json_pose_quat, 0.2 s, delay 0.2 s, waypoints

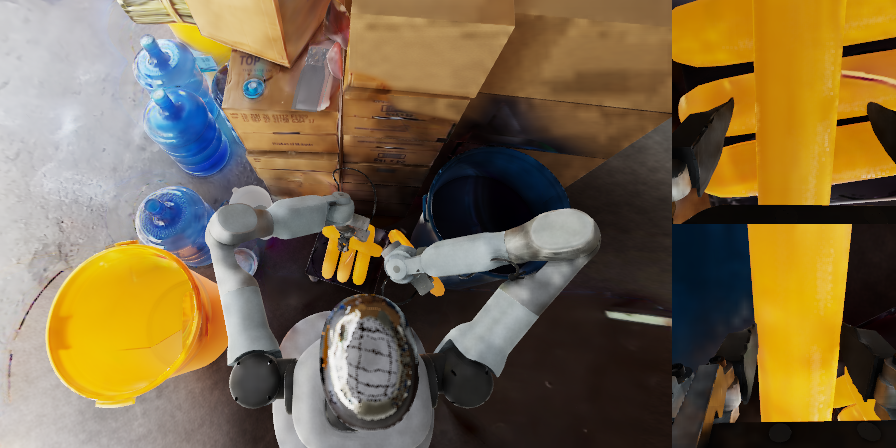R 309 -220 417, 21 -31 -93, -52 77 -37, 47. L 430 -20 264, -8 -16 -98, -90 43 0, 82. Camera 77 39 1565, 31 0 -95, -3 -100 -1
{"right": {"position": [0.309, -0.220, 0.417], "rotation": [0.055, -0.285, 0.940, -0.182], "gripper": 0.047}, "left": {"position": [0.430, -0.020, 0.264], "rotation": [0.075, 0.531, -0.843, 0.045], "gripper": 0.082}}

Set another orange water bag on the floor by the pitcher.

{"right": {"position": [0.309, -0.221, 0.416], "rotation": [0.053, -0.287, 0.939, -0.182], "gripper": 0.003}, "left": {"position": [0.430, -0.021, 0.255], "rotation": [0.074, 0.532, -0.842, 0.046]}}
